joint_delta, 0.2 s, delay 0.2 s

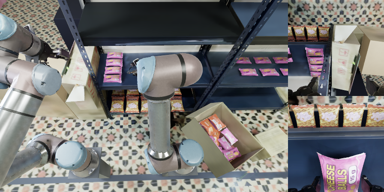R joints 99 -59 117 -177 -94 9, 615 -60 581, 49 0 -87, 0 100 0, 75. L joints 72 -127 112 -103 -81 -16, 374 336 993, 50 1 -87, -3 100 -1, 88. Camera -147 -35 1507, 53 -3 -85, -3 -100 2

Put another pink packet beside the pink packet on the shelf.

R503456513531499502501
